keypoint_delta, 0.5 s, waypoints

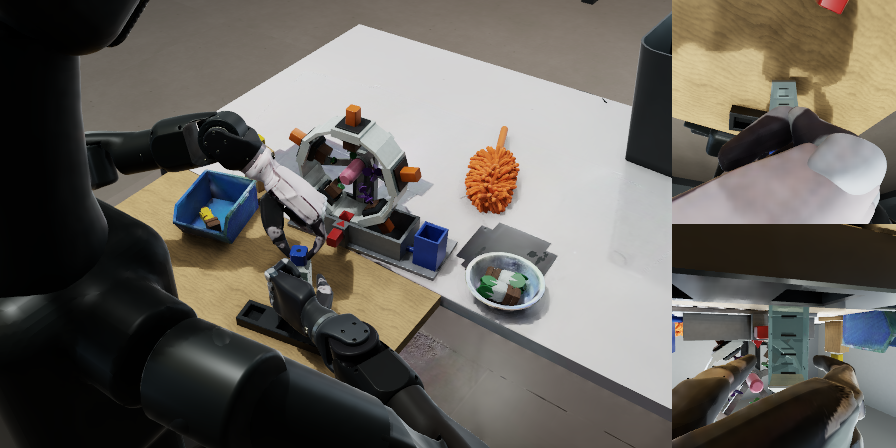R -69 771 762, 14 34 93, -99 1 15, 50, tips -13 81 170, -12 140 177, -20 99 121, -39 101 117, -57 106 111. L -71 732 770, -7 88 -47, 99 0 -16, 24, tips 8 101 163, 7 147 175, 24 114 117, 31 107 108, 55 106 110. Camera 834, -1 65 76, 100 2 0

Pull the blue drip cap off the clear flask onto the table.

R501500507502500500493499501i500500500l500500500 L500500500476500504524500496t500500500l500500500
